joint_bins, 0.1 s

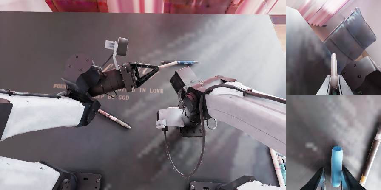R joints 27 89 44 -47 0 -67, 198 -129 13, -3 -2 -100, 100 8 -3, 21. L joints -19 95 27 67 50 -48, 312 -9 179, 37 -93 -1, -61 -25 75, 9. Camera 59 -11 557, 41 6 -91, 7 -100 -3

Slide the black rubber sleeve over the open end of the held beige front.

128 128 128 128 128 128 37 128 128 128 128 128 128 0
